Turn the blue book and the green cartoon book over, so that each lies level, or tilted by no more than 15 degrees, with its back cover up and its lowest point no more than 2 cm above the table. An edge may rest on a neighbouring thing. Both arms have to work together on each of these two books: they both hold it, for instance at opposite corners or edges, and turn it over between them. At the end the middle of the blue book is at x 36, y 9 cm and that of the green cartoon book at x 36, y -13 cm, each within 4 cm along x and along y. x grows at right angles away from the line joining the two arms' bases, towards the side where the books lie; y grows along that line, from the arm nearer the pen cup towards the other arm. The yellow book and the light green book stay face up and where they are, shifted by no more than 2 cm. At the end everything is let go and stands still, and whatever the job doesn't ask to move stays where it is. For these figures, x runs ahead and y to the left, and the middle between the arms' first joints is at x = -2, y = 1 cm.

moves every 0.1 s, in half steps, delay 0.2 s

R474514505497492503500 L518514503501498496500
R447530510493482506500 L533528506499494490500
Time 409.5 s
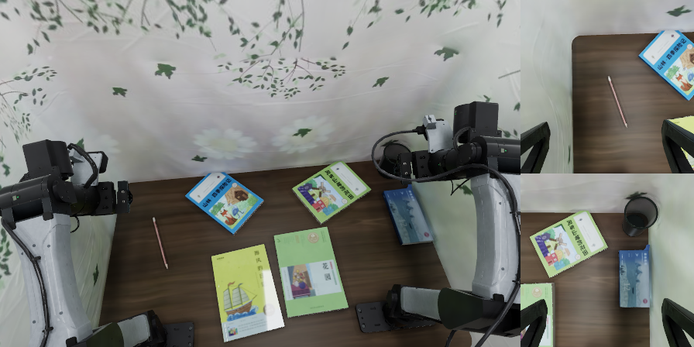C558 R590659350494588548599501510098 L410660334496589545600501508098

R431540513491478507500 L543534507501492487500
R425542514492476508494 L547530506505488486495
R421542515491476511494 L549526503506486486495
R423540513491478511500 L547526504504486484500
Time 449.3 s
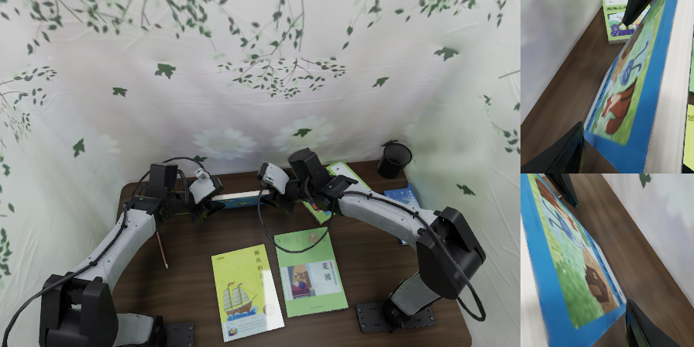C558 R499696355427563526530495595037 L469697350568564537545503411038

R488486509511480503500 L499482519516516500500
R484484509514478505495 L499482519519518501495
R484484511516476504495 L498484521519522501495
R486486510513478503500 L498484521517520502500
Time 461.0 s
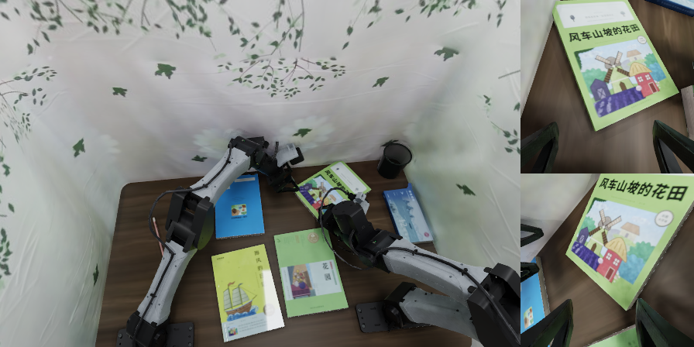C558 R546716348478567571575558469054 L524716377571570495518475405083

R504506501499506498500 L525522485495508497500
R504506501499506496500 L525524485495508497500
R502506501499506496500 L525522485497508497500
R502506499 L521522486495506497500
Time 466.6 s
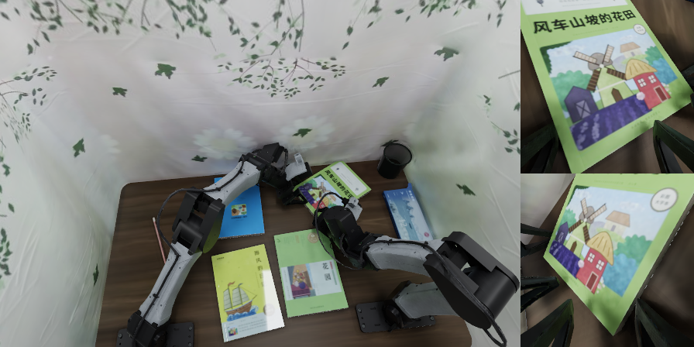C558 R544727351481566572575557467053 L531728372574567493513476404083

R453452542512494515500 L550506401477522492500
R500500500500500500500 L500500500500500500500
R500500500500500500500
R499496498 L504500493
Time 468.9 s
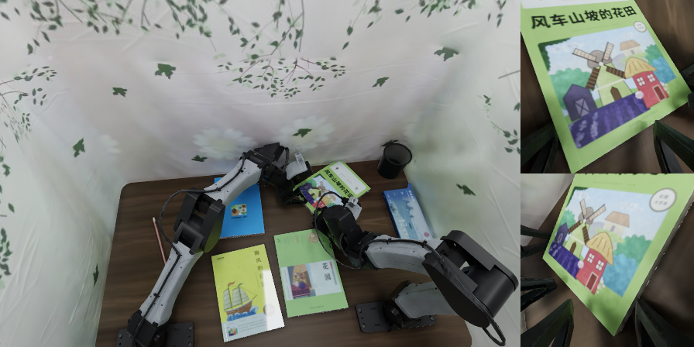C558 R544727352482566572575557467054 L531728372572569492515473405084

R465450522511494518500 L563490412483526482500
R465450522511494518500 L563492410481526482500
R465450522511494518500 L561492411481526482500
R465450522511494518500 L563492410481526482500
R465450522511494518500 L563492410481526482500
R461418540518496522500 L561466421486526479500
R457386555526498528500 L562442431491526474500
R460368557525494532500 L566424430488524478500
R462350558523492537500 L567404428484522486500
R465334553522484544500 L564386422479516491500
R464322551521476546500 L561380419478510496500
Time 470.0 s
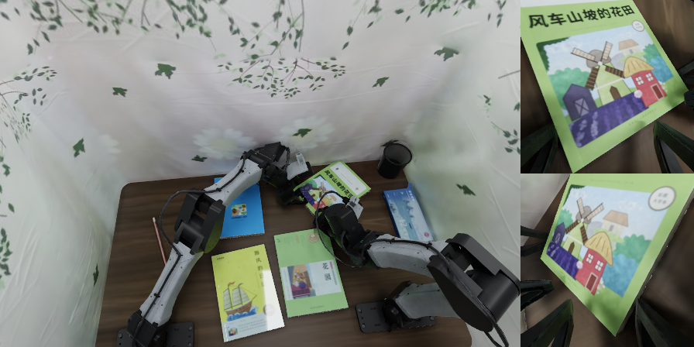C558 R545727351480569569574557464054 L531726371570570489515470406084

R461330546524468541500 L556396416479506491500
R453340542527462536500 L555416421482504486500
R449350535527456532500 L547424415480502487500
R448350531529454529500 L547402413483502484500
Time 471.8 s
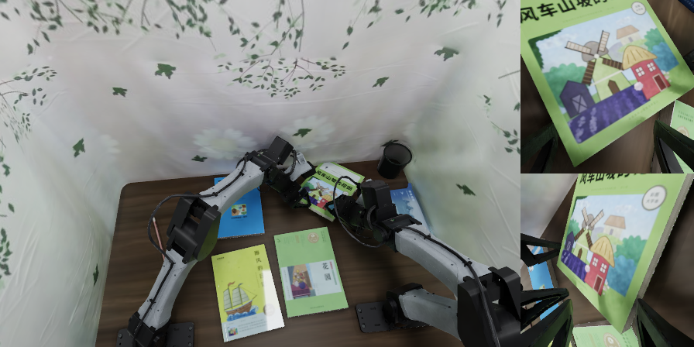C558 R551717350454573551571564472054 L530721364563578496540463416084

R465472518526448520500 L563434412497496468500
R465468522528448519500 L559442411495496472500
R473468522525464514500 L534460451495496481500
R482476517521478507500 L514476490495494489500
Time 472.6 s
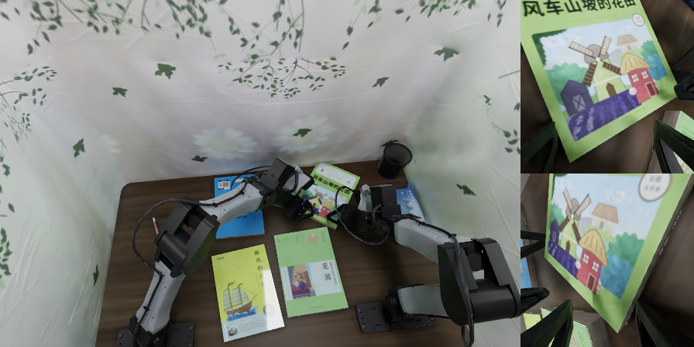C558 R553727347442573537574566488054 L531725358563577509555464425084

R496490516495498495512 L494492533469508502500
R494490514490498494512 L492494533466512499500
R498492515494500493506 L494494533481510493500
R502496516500500494500 L496498530497506490500
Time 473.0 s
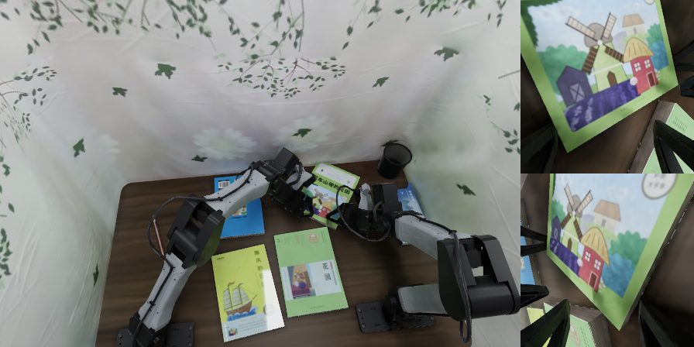C558 R553726347440573533574566487062 L530726357555583490557453433084

R502496516504500493500 L492502525505502495500
R502496516504500493500 L492502523505502496500
R502496514504502493500 L492502523
R502496516504502493500 L492502523
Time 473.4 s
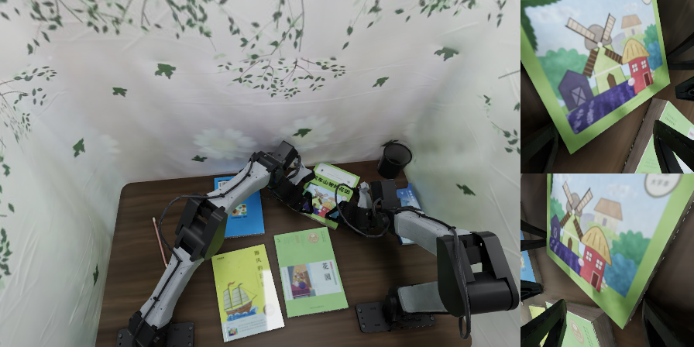C558 R553726347440574530574566486065 L530725358557580482554447435084

R502496514504502493500 L491504519
R502496514504502493500 L491504519
R502496514502502493500 L490504517
R502496514502502493500 L492504515
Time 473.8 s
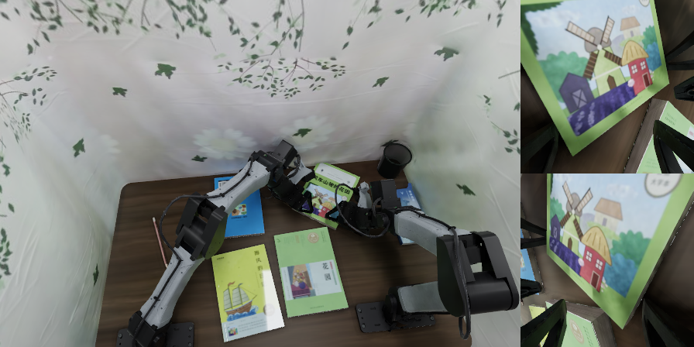C558 R553726347440574530574566486065 L530725359558579481553446434084

R502496514504502493500 L493504512
R502496514504502493500 L496504507
R502496514504502493500 L497504505
R502496514502502493500 L497502505
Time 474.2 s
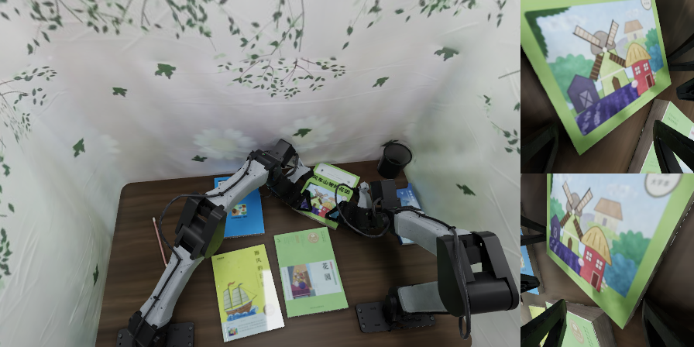C558 R553726347440574530574566486065 L529725360558579482552446434084

R502496514502502493500
R502496514504502493500
R502496516504502493500
R502496514504502493500
R496492516505504495500 L509496489500504500500
R489486520507506496500 L518490476499508498500
R483482521510504499500 L530484465498510494500
R482476526511502501500 L538480456495512491500
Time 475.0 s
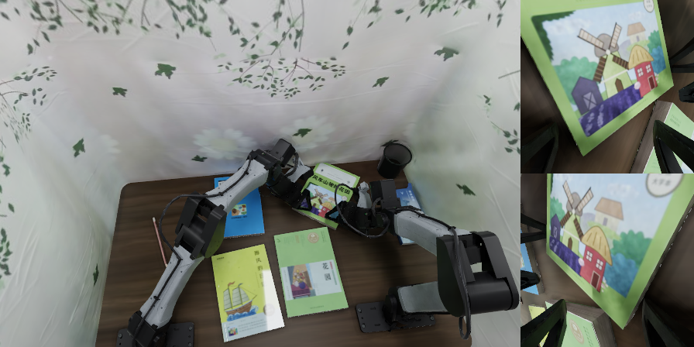C558 R552726347440574530574566486065 L529725361558580483553447433083

R480470526512500505500 L543474451495514489500
R478464527512498507500 L549468445494516485500
R477462529514498506500 L554466440493518483500
R477462529514498506500 L553464442491516484500
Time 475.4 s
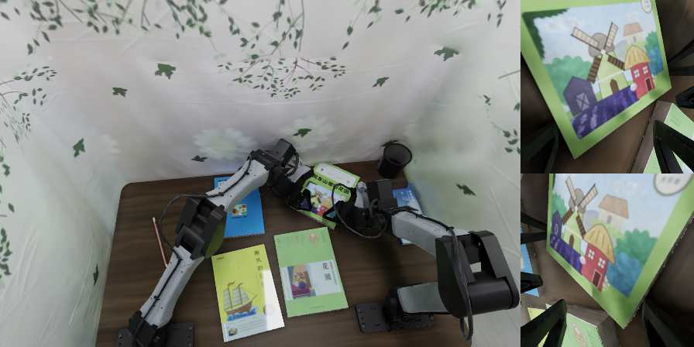C558 R551726347441574531575565486065 L530725361558580483553448433083

R469452531517494510500 L564454431490520478500
R464442535521490515500 L574442422491524474500
R464442535520490513500 L574442422491524474500
R463442533520490513500 L572444422491524474500
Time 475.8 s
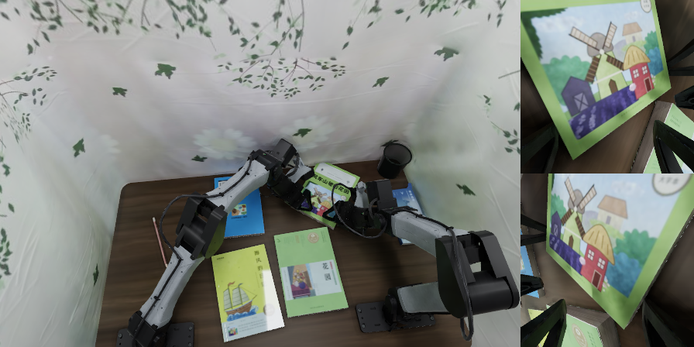C558 R551726347441574531575565485065 L530725361558580483552448433083

R464442535520490513500 L572444422491524474500
R464442535520490513500 L572444422489524474500
R464442535520490513500 L572444422489524474500
R464442535520490513500 L572442422491524474500
R464442535520490513500 L572444422491524474500
R464442535520490513500 L572444422491524474500
R458412543527490515500 L579404424492526469500
R454382550532490518500 L584364427494528464500
R457364547532488518500 L580356422494524464500
R460352544532486518500 L577366417494522464500
R461352538532478518500 L565370403489516468500
R459354532534472518500 L557352397491510467500
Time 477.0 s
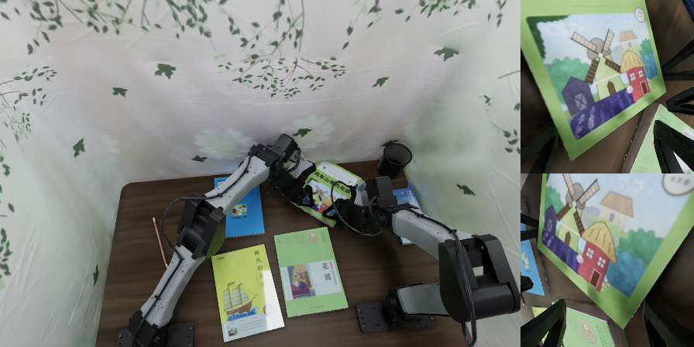C558 R550722347441575530575565485066 L530720362558580484553449432084

R453356525534464518500 L552336386490506465500
R448358523534458518500 L547328383492504463500
R446356521536454519509 L543332376490502463500
R441356520538450519509 L540342373488500464500
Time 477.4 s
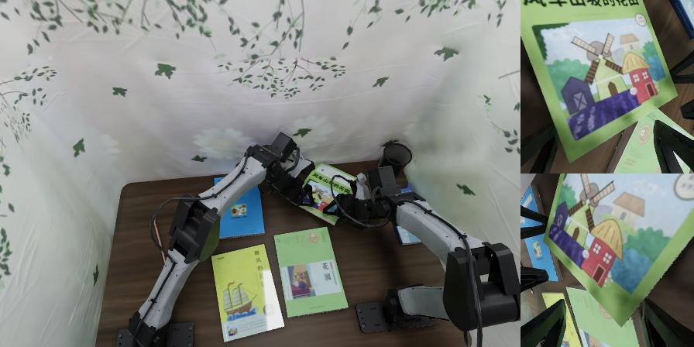C558 R549713345439576522576564487066 L529714360559580489556449435084

R442358516536448519509 L537346370486498464500
R440362514537446521505 L536346368488498464500
R445364517537446523500 L538346373488496464500
R447366519536448525500 L537348378489494466500
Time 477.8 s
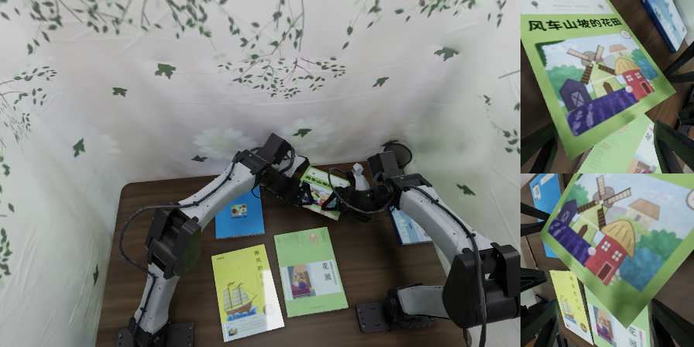C558 R547702344437577511577563500079 L526702355563577500563448442084

R449368524535450528500 L543340391490494465500
R448370529535454530500 L546332402492496465500
R449372535533456530500 L548340410493498467500
R449372535532458533500 L549348414493500469500
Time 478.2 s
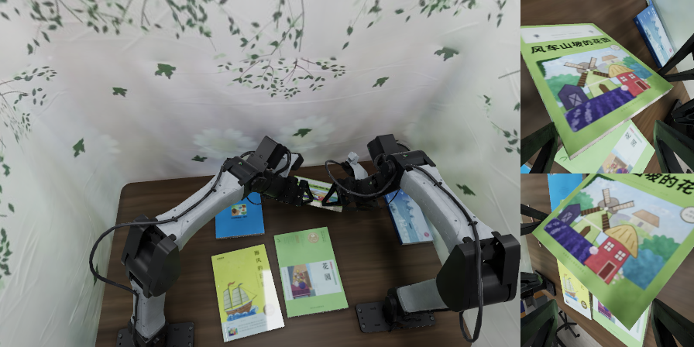C558 R546692344437578500577562515080 L524690351564576512571447453084

R453380532530464533500 L554354419495504468500
R451386526530468533500 L556356423497508468500
R451402518528476534500 L555368421499516467500
R452418513526482534500 L557378422501522466500
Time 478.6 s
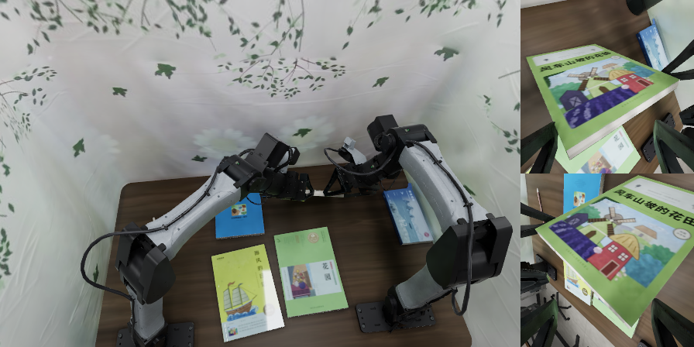C558 R546682347438578492574562526080 L523683350561577519578447466084

R452432507520484534500 L559386420503526464500
R452434505517486533500 L559390420503528464500
R452434505517488533500 L557392420503530466500
R451434503517490533500 L557392420505530465500
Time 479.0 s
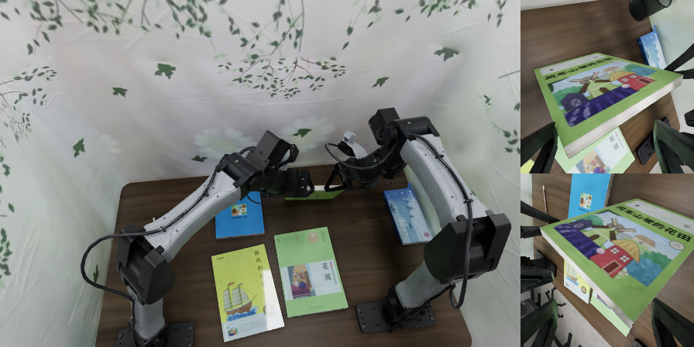C558 R546679349437578492572561532080 L523681350560578521579447470084

R451434503517490533500 L557390420505530465500
R451434503515490533500 L557392420505530465500
R453440496527488532500 L556398416514532467500
R453446488540488533500 L553404413525532470500
R454448475549488534500 L556410402531534471500
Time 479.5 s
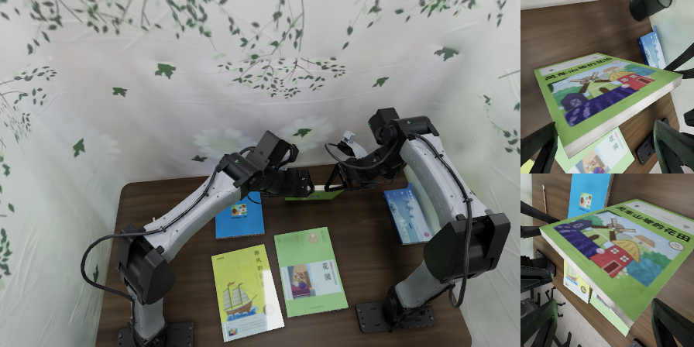C558 R546679349437578493572561533080 L523681351559577522580447470084

R452438461553484535500 L558418393532538475500
R450436462553482535500 L555424398535536476500
R448436460553480535500 L553430405535536476500
R447436458553478535500 L549434408535534478500
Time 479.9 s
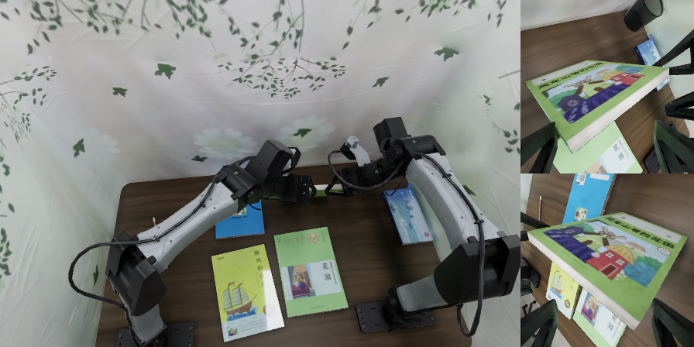C558 R547682349437577510572553545080 L524680349560573533579452462084

R447436457553476535500 L548436410536534480500
R446438455553474533500 L548438412538534479500
R444440455553472533500 L547438415538534481500
R444442453552470531500 L548440416536534482500
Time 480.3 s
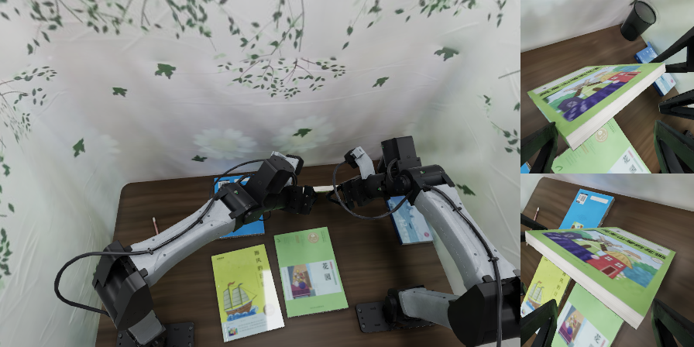C558 R548684348435570530571541558080 L525680347560566545579460453084

R445442451552468529500 L548440416537534484500
R446440455538468527500 L548438418526536482500
R445436457525468524500 L546434419516536483500
R444434463519468524500 L549432422509536481500
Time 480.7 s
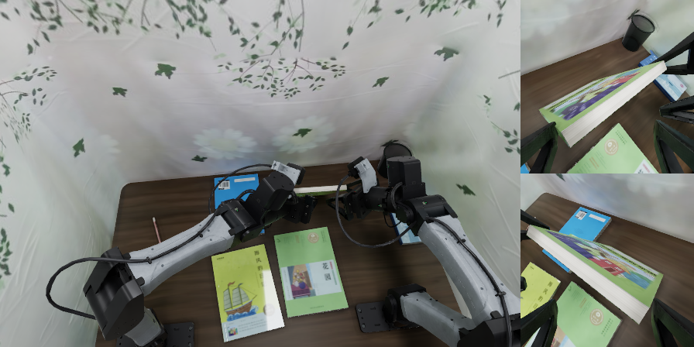C558 R548686347434560545570528566081 L525682346559559556580471447084

R447434465517468522500 L551430422506536478500
R449434464517468522500 L551430420506538476500
R449432464517468522500 L553430419504538476500
R449434464517468522500 L553430419504538478500
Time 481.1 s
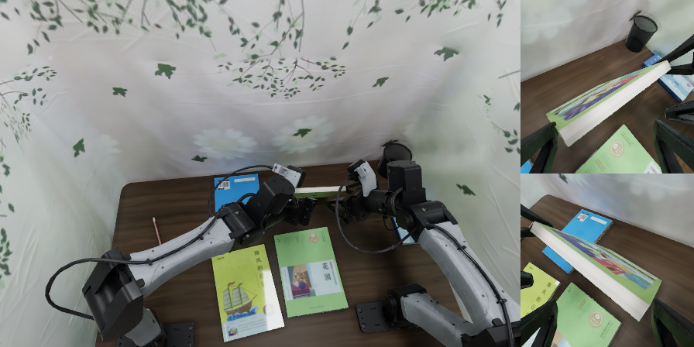C558 R547686347433558546569526567081 L524683346557558558580475446084

R449434464517468522500 L553430419502538477500
R449434464517468522500 L553430419502538477500
R454438475517470524495 L543432430506538478495
R461444486520472526495 L534434443509538481495
R464448495521472525490 L530436450511538480490
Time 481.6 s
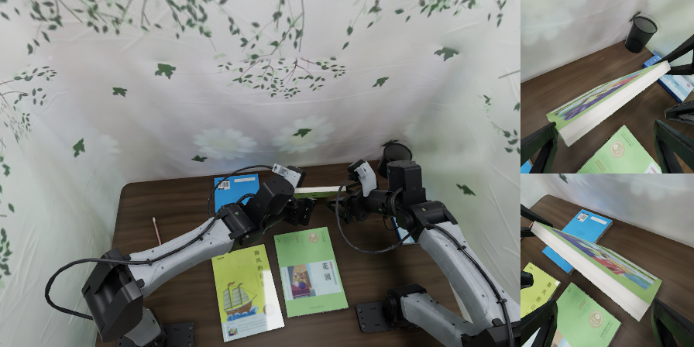C558 R547686347433558546569526567080 L524683346557557559580475446084

R463452500521472523490 L527440455513538480490
R463454502520472519490 L522444459513536480490
R467456501517472518490 L521446457514534482490
R469458502517474516490 L521446457512534482490
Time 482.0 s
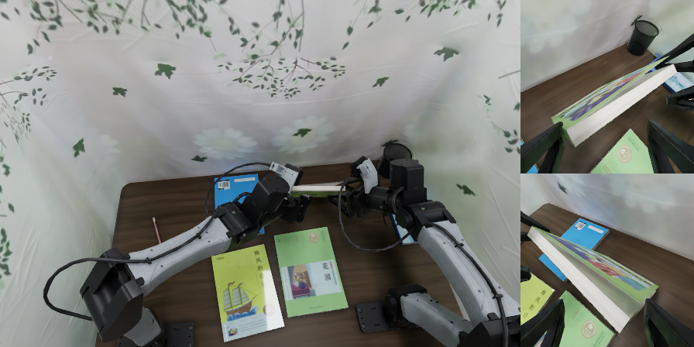C558 R548685351431553550569524569067 L522683349558555560579478443071

R472458504519476516490 L521446457512534482490
R470458498516478514490 L528444451510534483490
R470458490512480513490 L532444443506532484490
R469458484511480511490 L536442440505532482490
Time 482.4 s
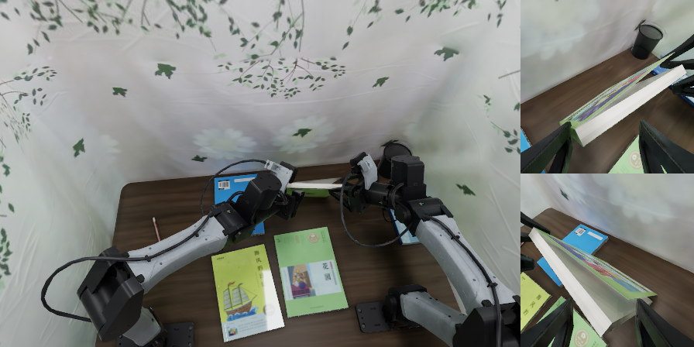C558 R548685354429550550566523571052 L520683352558552562579481442057

R469456484511480511490 L539438439505532480490
R466456482512478513491 L541436439505532480490
R464454481512476513494 L545434436505532480490
R461452480512476513500 L547434435504534478493
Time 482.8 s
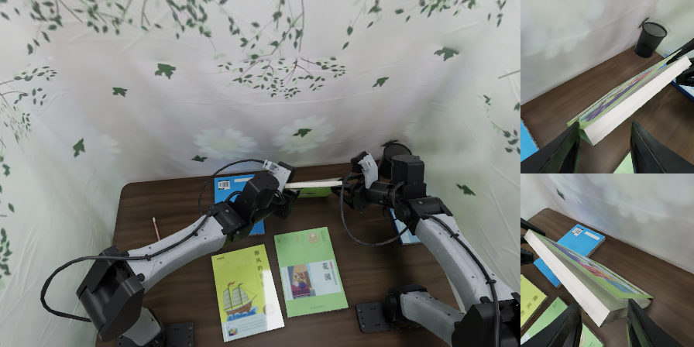C558 R549686355430550551567522570038 L518685353557552563579483442043

R461452478514476515500 L548434433504534478500
R459450478512474515500 L548434433504536478500
R458452476512474515500 L548434433502534479500
R468454482515480508500 L538440442503530481500
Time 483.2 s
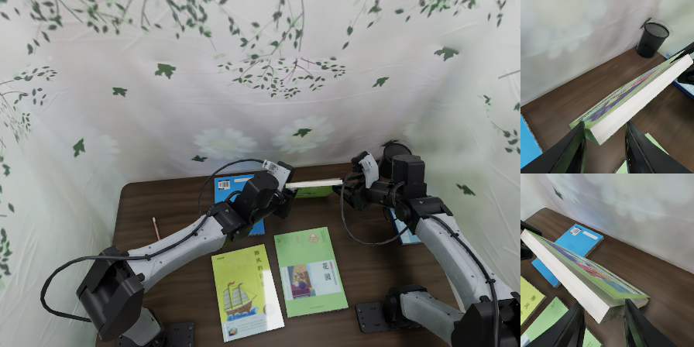C558 R550686355431550551568522570035 L518685353557552563580483442036

R477458485516486504500 L527446449502524483500
R485464492515490502500 L519454455502520485500
R495470497513494501500 L510462462503516487500
R510462514519492495507 L497472480507516496506
R524456533526492489507 L483480498510518506506
R518462543531484483506 L488490509512524513507
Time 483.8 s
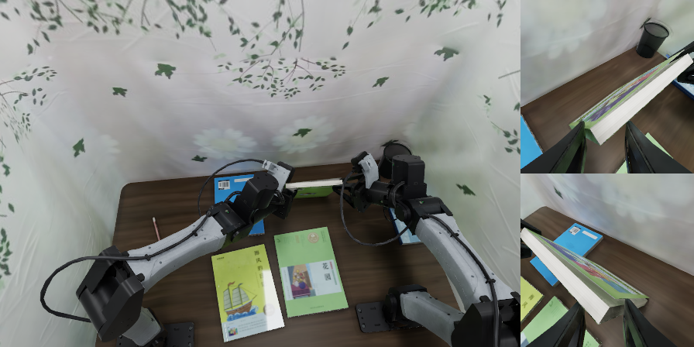C558 R550686355431551551567520571036 L518685353557552563580484442037

R506464544534476480500 L493498519514530519500
R493476535530468479500 L505504517512536522500
R491480534528464482500 L516498514514540519500
R486480533529462484500 L522488511514544513500
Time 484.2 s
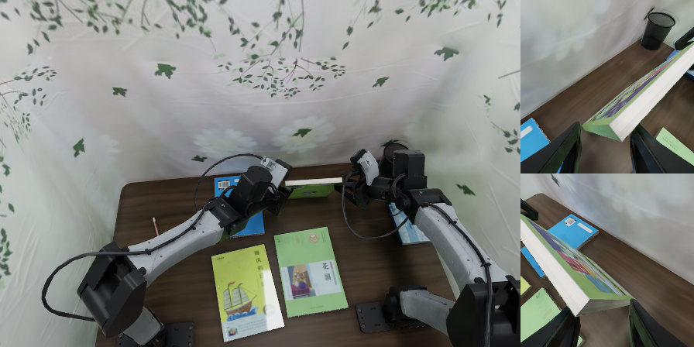C558 R552689359431555548563512577043 L514688358556556561576493436044

R484480531529462486500 L526486505513546511500
R481478530530462488500 L527486501511546509496
R479476529530462490500 L530488496512546507500
R479476529529460494495 L533486493511548503494
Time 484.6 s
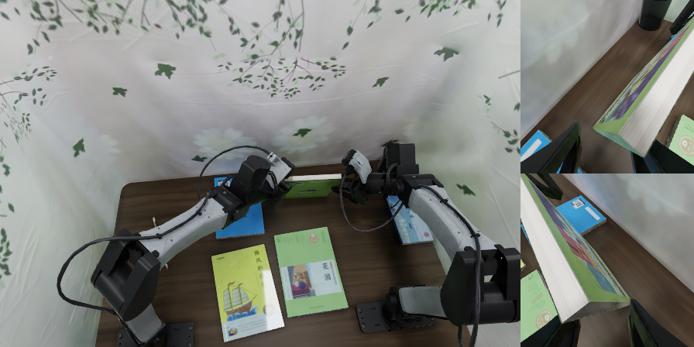C558 R551695361429560536549506587043 L514694362559561554565503425044

R478474527530462496495 L531484492511546501500
R482468524527470499495 L527476486508538498500
R481466522527472499495 L525474485509536495500
R481466522525472501500 L525472485509536493500
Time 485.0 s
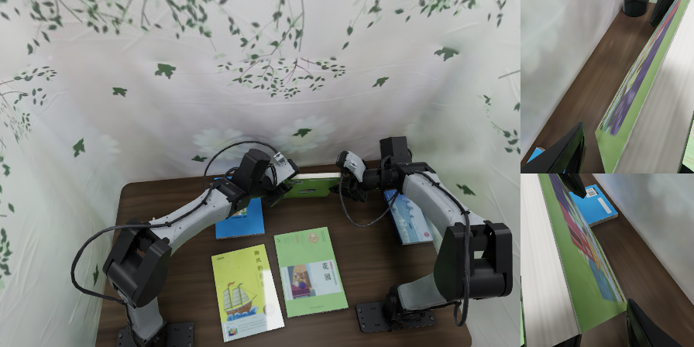C558 R549698363426562526534500594038 L516698364563564544551509414038

R481470522525472501500 L523474485507534494500
R481472522527470501500 L523474485509536495495
R481470522531468500500 L525474485514538496495
R481466522530468502495 L525468487514538496490
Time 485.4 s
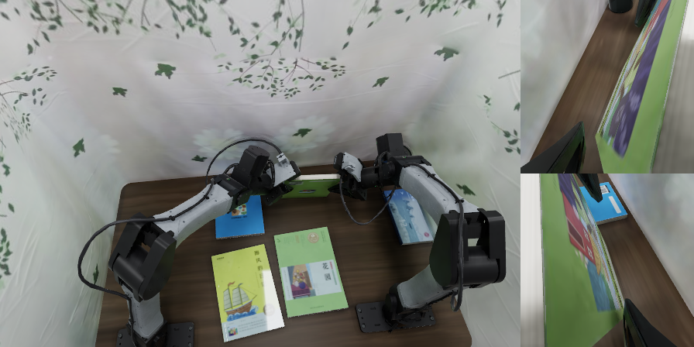C558 R548700364424562519522497597034 L517700365567564537539512409036

R481464520528468503495 L523468485511538495490
R483462521524476504490 L519462485509530493490
R485462523524484504490 L517460485508522492490
R486462518520490505490 L516460483506516490490
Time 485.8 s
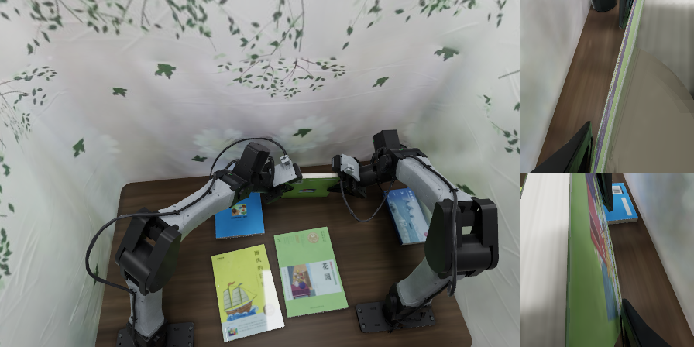C558 R547701364423562512508492599027 L519702365570565530526516405023

R486464516516494506490 L515458486503512489491
R486464516512496507491 L515458488501510489495
R487466512508496506492 L515460488501508489495
R487468512506498507492 L515460488501506489495
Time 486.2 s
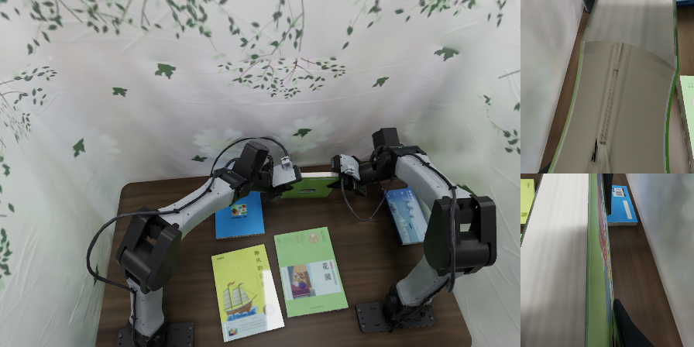C558 R547700365423562512503486599016 L519702365571565527521518404018

R489472511506500507493 L515466488502506491505
R489476507504500507505 L513468488502504493500
R491480507502500508500 L512470491502504493500
R491480505502500508500 L511472489502504493500
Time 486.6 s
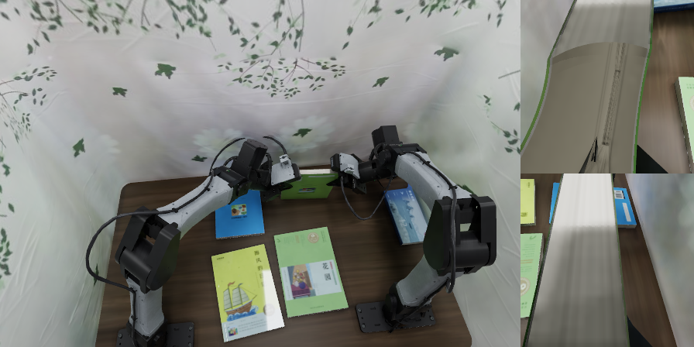C558 R547699366423562512502484599014 L518701365572564527521517404018

R492484502502500506500 L511474489500504494500
R492486502500500506500 L511476487500504494500
R492486502500500506500 L511478487500504494500
R492486502500500506500 L511478487500504494500
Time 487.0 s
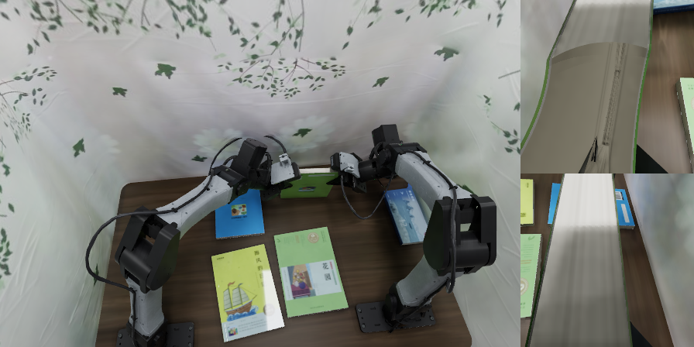C558 R547698367423562512502483599014 L518700366572564527521517404018

R494488500500500506500 L513480486500504494500
R494488500500500506500 L513480486500504494500
R494488500500500506500 L513480486500504494500
R495486497489500505508 L514480482490504492508
R496484493476500504500 L515480479477504492500
R497484488468500505500 L517482472469504492500
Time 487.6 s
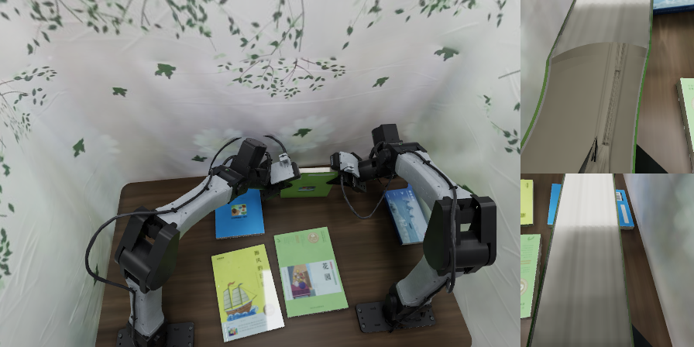C558 R547698367423562512502484599014 L518700366572564527521517404018

R500490485466502503500 L519490470464504491500
R504500470461502500500 L525502456458504491500
R509508458456502498500 L529510446451506488500
R513516455456502498500 L532516442447506490500
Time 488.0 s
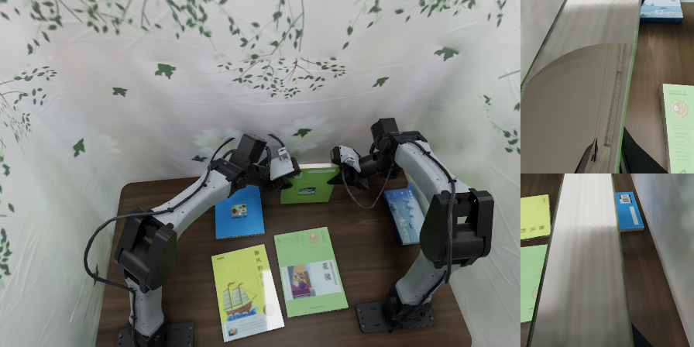C558 R546694364423563502502500600015 L518696362573566519522503403018

R514522459456502498500 L532520443449504489500
R509534481460502498500 L530530467454504492500
R507542502464500497500 L525538487459504493500
R503546520466504497500 L522542506461500492500
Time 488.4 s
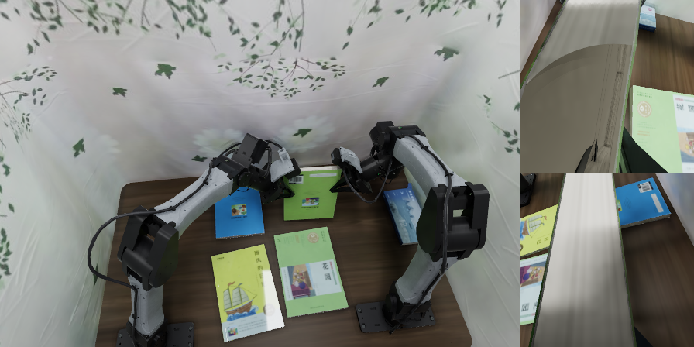C558 R548695358424563487503523597015 L519697355575566503522479405018

R501544525466508497500 L518540514461496492500
R499536527463516494500 L517532518457488493500
R498532530458524491508 L516526521455482494500
R498534530454530490500 L514528521453478496500
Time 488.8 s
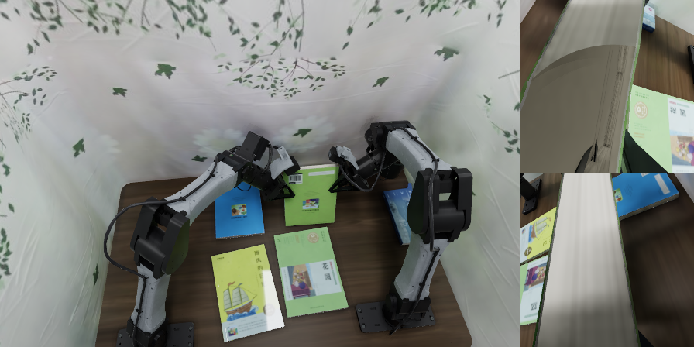C558 R548701361424562479505538592016 L520702358576565494525463411019

R497536528451532488508 L513532523450474499508
R499538525449536487508 L511534524449470502500
R499540527447538488500 L509536526445464503500
R499536519451536488508 L509534518451466503508
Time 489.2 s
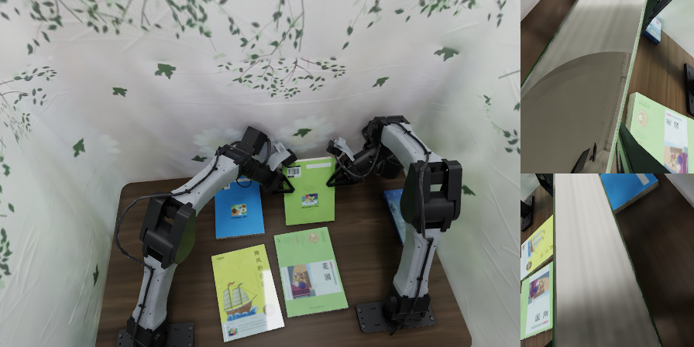C558 R548704368424562478518551584019 L520705364577563492534448421021

R497532513456534489500 L509532516457466503500
R498528509460532490508 L508528512462468504508
R500528506462530492500 L508530514464470506500
R496538509462534492508 L507540517467466507508
